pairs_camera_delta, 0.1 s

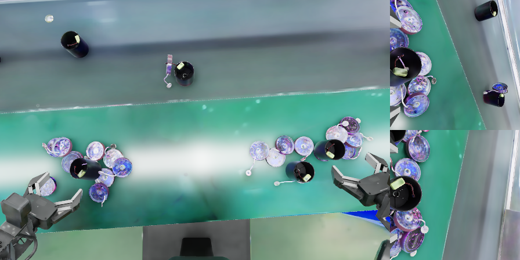R 418 84 733, -25 -63 74, 94 -34 4, 94. L -348 140 727, 32 -60 73, 90 43 -4, 94. Camera 866, 0 -10 -99

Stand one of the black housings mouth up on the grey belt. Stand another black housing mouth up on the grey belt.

R: position x=-2 y=-5 z=+8 rotation rx=-0.1 ry=+0.1 rz=-0.1 | L: position x=+0 y=-2 z=+6 rotation rx=-2.1 ry=+3.7 rz=-0.4 grip=+1
